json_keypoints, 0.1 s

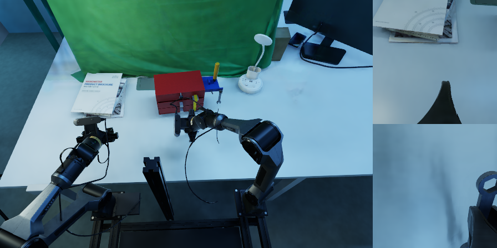R 315 -35 67, 35 32 -88, 93 -1 37, 12. L 233 299 190, 76 9 -65, 12 -99 -1, 60. Camera -199 -25 914, 54 -1 -84, -2 -100 0
{"right": {"points": [273.1, -73.1, 173.2, 300.4, -34.9, 61.6, 329.9, -35.2, 73.3]}, "left": {"points": [141.5, 287.6, 267.1, 237.1, 259.2, 189.4, 228.0, 338.2, 189.9]}}

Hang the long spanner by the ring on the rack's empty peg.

{"right": {"points": [275.0, -113.7, 191.9, 327.6, -65.0, 95.2, 344.6, -72.0, 103.0]}, "left": {"points": [141.0, 287.7, 269.2, 236.8, 259.2, 191.7, 227.6, 338.9, 192.4]}}
